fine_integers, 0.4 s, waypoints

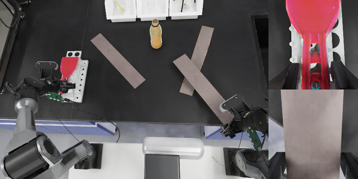R 131 -267 62, 15 11 -98, 57 -82 0, 64. L 271 402 118, 43 -1 -90, -5 -100 -1, 35. Camera -20 -9 834, 34 14 -93, 4 -99 -14
13127,-26675,6167,-29319,-9195,-2667,6428,27058,40185,11769,-30591,804,-6970,3515

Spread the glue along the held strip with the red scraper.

13092,-26665,6160,-29314,-9174,-2655,2406,27579,40506,11155,-30556,709,-7041,0
